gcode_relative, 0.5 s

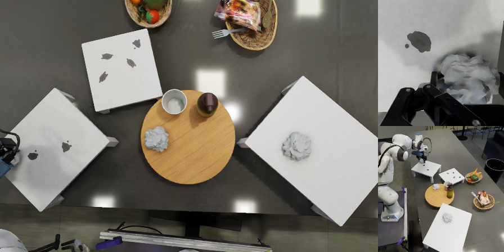R 349 570 120, -1 1 -100, -76 65 2, 78. Camera 425 20 899, 8 2 -100, 8 -100 -1

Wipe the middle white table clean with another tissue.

G91 G1 X-22.2 Y27.8 Z0.0 A0.0 B0.0 C0.0 S38.8
